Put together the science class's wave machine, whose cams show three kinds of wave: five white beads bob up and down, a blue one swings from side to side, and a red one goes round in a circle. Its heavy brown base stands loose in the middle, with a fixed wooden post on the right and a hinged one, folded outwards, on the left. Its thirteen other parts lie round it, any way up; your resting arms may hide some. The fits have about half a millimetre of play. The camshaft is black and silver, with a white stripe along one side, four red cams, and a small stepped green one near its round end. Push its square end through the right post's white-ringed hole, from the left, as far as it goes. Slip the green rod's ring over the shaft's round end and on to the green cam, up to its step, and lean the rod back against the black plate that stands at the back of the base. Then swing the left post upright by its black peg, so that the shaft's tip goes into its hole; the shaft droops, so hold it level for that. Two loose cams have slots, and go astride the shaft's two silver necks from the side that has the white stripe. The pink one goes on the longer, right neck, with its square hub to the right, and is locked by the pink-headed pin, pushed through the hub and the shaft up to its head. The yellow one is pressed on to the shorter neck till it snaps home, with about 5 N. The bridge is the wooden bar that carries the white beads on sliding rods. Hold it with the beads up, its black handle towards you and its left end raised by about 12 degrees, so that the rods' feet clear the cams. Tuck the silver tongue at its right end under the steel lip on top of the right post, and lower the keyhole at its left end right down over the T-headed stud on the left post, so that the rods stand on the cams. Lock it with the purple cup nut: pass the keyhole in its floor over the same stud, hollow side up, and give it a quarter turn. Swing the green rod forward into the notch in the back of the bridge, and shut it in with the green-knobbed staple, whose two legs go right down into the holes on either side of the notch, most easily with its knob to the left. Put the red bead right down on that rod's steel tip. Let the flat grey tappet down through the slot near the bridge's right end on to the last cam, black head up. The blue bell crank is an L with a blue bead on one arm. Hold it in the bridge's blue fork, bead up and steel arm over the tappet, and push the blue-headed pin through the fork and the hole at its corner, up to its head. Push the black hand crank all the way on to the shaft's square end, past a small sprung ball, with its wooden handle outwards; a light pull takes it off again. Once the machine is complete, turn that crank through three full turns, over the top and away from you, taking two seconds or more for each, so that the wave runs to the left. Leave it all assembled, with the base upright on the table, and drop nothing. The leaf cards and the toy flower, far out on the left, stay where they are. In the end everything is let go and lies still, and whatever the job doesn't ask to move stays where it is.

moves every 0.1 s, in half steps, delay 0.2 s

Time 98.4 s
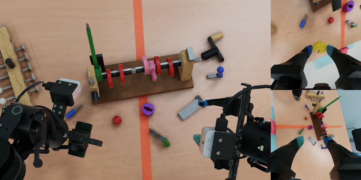C573 R530687295432560541512454588053e593634234 L476710290531595508592472471039e434650241

Re505492508 L604456502511510457490
L603458511511508455490
L603462517511506455490
L598468527509504455490
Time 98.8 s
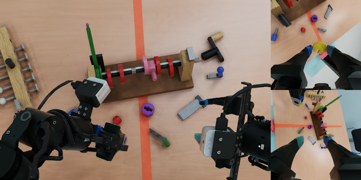C573 R530688295432561541511453588053e593634235 L497701290558581512577450461039e438653240

L598470535509504455490
L598472537509504457490
L600472535509504455490
L557486520506502474490
